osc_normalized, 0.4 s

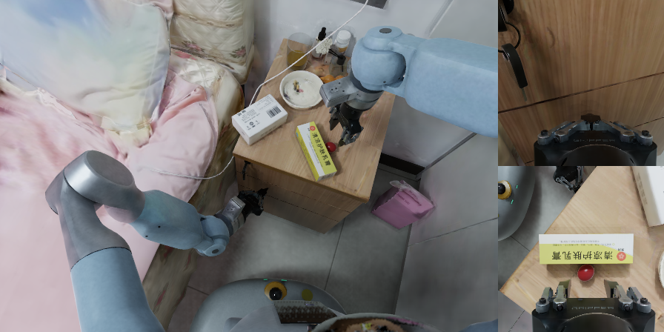R 508 -133 76, 1 0 -100, 94 34 1, 50. L 451 30 -203, 63 -52 -57, -63 -77 0, 0. Camera 122 79 807, 38 1 -93, 3 -100 0

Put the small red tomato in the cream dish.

[0.007, 0.003, -0.181, -0.002, 0.003, 0.001, 0.05, -0.279, 0.165, 0.157, -0.008, -0.021, 0.028, 0.71]
